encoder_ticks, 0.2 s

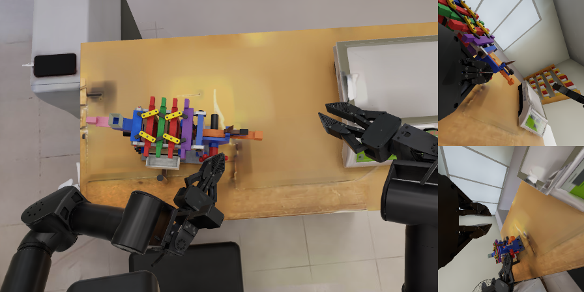R joints -153 -101 114 -105 130 -56 -67, 439 -440 301, 58 58 -57, -71 71 1, 21. L joints -53 6 -70 -126 74 67 79, 381 -194 154, 82 -48 -33, -58 -66 -48, 0. Camera 206 -187 1113, 21 -1 -98, -6 -100 0
312,902,3344,851,3531,1411,1289,21,1447,2116,1246,613,2888,2808,2952,0

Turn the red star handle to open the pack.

312,902,3344,851,3531,1411,1289,22,1447,2116,1246,613,2897,2810,2950,0
